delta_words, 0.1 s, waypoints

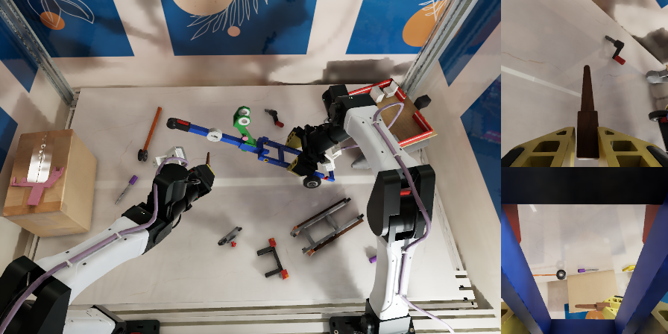R 106 780 451, -69 71 -10, 1 -12 -99, 64. L -113 766 403, 36 50 79, 74 -66 9, 13. Camera 905, 0 88 48, 100 0 0

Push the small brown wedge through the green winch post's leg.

R right 0 tipaway 0 close 41 L right 64 up 25 near 25 tipaway 3 ccw 1 tipright 14 close 13
